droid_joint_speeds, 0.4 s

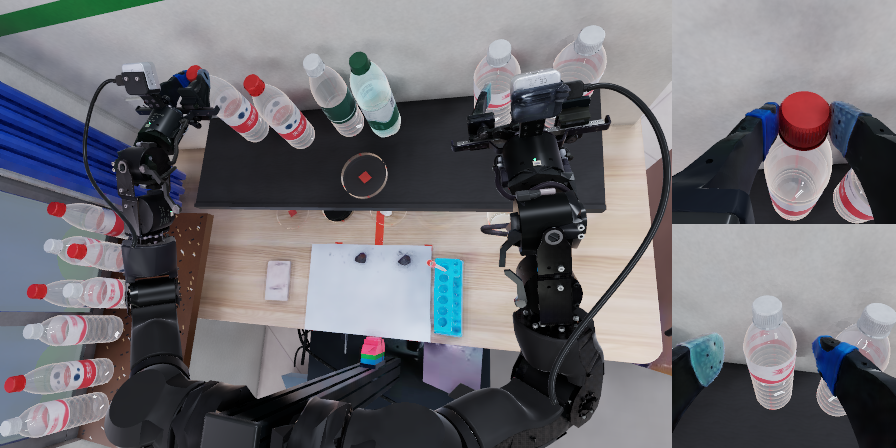R joints 30 44 0 100 46 -1 -49, 442 -261 413, 96 10 -25, 11 -99 1, 56. L joints -57 -40 26 73 -47 3 43, 521 243 417, 95 -10 -28, -10 -99 0, 30. Camera 151 -212 897, 20 34 -92, 8 -94 -33

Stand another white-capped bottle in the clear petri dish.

[0.14, -0.11, -0.17, -0.25, -0.10, 0.06, 0.14, 0.40, 0.17, -0.16, -0.11, 0.24, -0.10, 0.03, 0.05, 1.00]
